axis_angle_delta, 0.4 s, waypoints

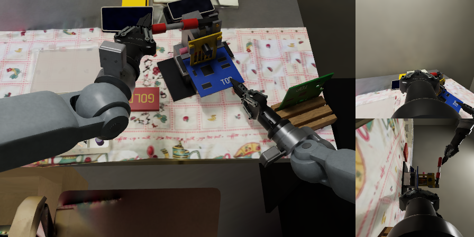R 640 -173 83, 84 54 1, -1 0 100, 4. L 706 38 274, 94 -30 -18, -31 -95 0, 2. Camera 111 13 876, 47 -3 -88, -7 -100 0

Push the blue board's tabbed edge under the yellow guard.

right position: 0.0 0.0 0.0; gripper: 0.0
left position: 0.0 0.0 -2.1; rotation: -0.52 -0.86 0.00 0.3; gripper: 0.3
